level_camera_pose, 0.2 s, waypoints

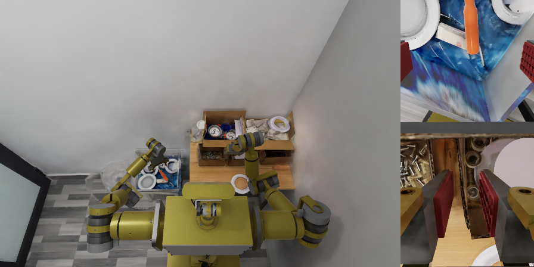R 190 1157 640, 0 94 34, 100 1 -2, 21. L -282 1433 678, 0 100 0, 86 0 51, 83. Camera 1258, 0 83 56, 100 0 0
R548789410500594534600501498021 L430858419500600500586500551083

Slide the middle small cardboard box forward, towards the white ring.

R548789410500594534600501498012 L430859419500600500586500551083
